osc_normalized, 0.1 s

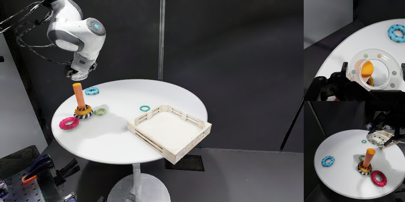R 467 336 241, -2 72 -69, 100 5 2, 84. Camera 179 -482 529, 62 62 -48, 72 -70 1

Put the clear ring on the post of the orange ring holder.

[-0.004, 0.022, -0.039, 0.002, -0.004, 0.003, -0.02]
